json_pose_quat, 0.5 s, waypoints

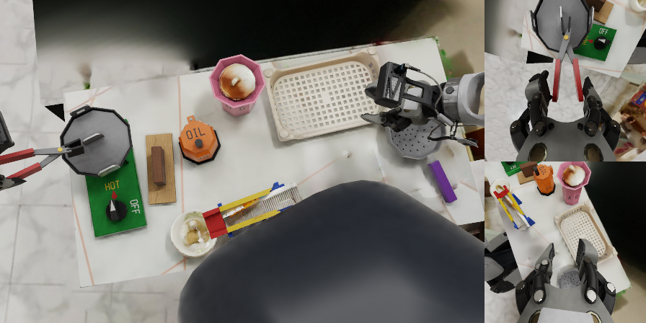R 327 -321 210, 48 57 -67, 77 -64 0, 43. L 525 334 194, 0 -47 -88, -100 -1 0, 61. Camera 181 19 1011, 19 -9 -98, -44 -90 0
{"right": {"position": [0.327, -0.321, 0.210], "rotation": [0.173, -0.827, -0.386, -0.370], "gripper": 0.043}, "left": {"position": [0.525, 0.334, 0.194], "rotation": [0.171, 0.689, -0.682, 0.173], "gripper": 0.061}}

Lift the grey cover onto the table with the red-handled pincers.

{"right": {"rotation": [0.173, -0.827, -0.387, -0.370], "gripper": 0.044}, "left": {"position": [0.532, 0.332, 0.189], "rotation": [0.173, 0.693, -0.676, 0.182], "gripper": 0.057}}
